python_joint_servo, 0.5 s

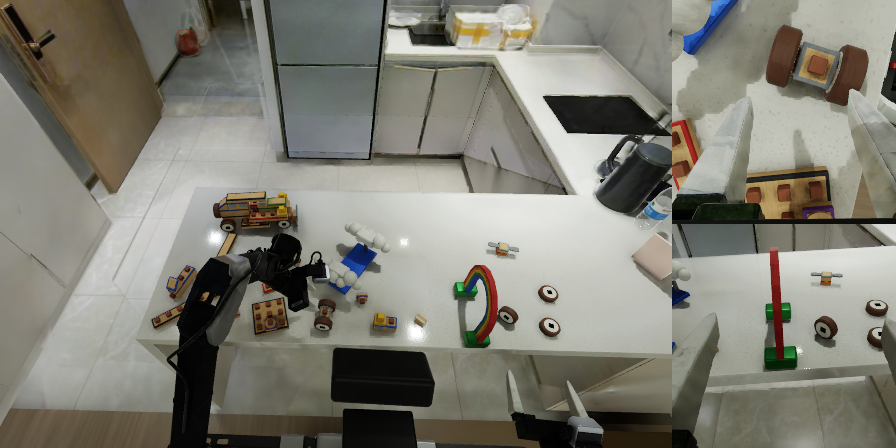R joints -1 -1 -2 1 -3 0, 137 -344 236, 100 -8 -2, -8 -100 -2, 99. L joints -21 123 -81 28 -24 55, 372 126 105, 10 -50 -86, -98 -20 0, 55. Camera -76 50 957, 64 2 -77, 4 -100 1
right.servo_j([-0.016, -0.011, -0.037, 0.017, -0.055, 0.000])
right.gripper.move(0.099)
left.servo_j([-0.360, 2.140, -1.406, 0.495, -0.420, 0.959])
left.gripper.move(0.055)

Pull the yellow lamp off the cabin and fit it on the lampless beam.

left.servo_j([-0.657, 2.408, -1.878, 0.690, -0.389, 0.916])
left.gripper.move(0.056)
